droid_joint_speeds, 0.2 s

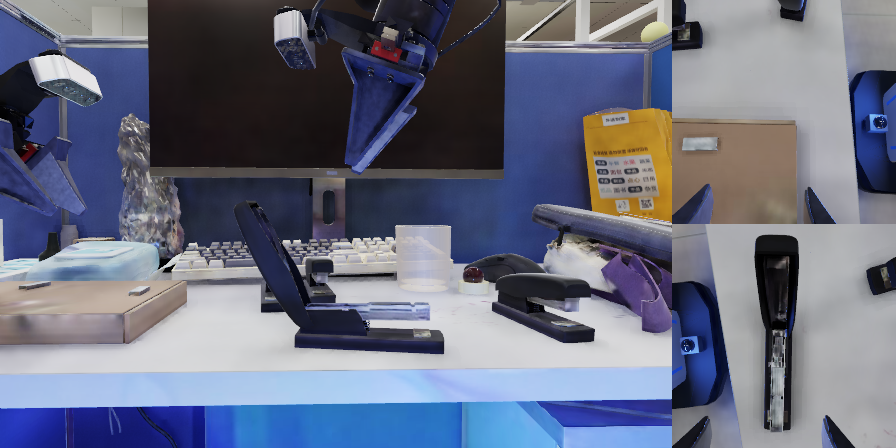R joints 32 113 109 -70 -17 -49, 341 -22 159, 3 36 -93, 99 -11 -1, 55. L joints 9 111 90 -74 43 99, 360 243 118, 1 -70 -71, -100 -4 2, 46. Camera -32 -5 117, 100 1 -4, 1 -100 0

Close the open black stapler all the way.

[0.36, 0.64, 0.74, 0.00, 0.15, 0.39, 0.36, 0.00, 0.00, 0.00, 0.00, 0.00, 0.00, 0.48]
